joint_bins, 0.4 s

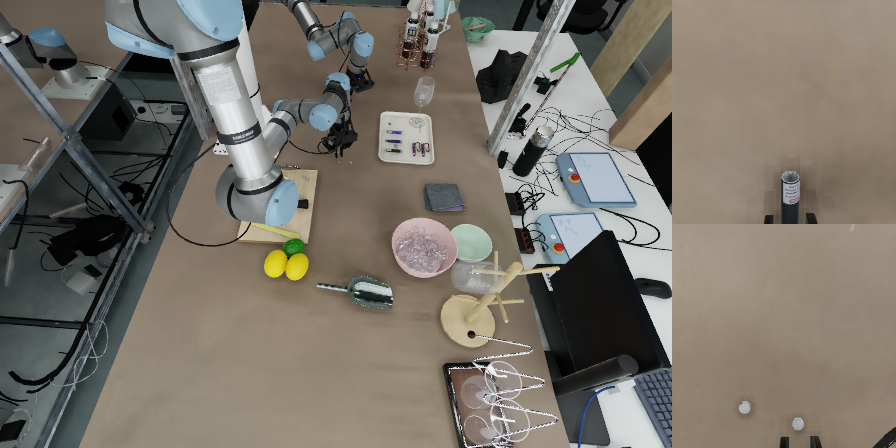R joints 25 -60 100 -89 105 -218, 367 -135 43, 0 0 -100, -94 -33 0, 18. L joints -32 -121 -96 -73 -113 0, 387 274 27, -18 29 -94, -84 -54 0, 25. Camera 417 -1132 1011, -3 57 -82, 100 6 0

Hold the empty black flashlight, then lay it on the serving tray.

128 128 128 128 128 128 51 128 128 130 126 128 128 73
